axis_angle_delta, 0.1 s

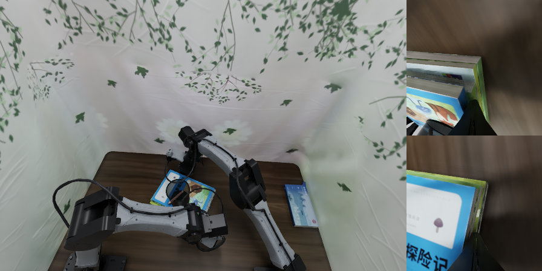R 365 72 52, -12 40 -91, 97 -14 -19, 0. L 159 3 47, 46 8 -89, -81 44 -38, 0. Camera -112 -33 826, 68 2 -73, 6 -100 3

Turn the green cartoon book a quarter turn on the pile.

right position: 0.2 -0.3 0.0; rotation: -0.75 0.42 -0.51 0.7
left position: 0.0 0.2 -0.5; rotation: 0.77 0.58 0.26 1.2
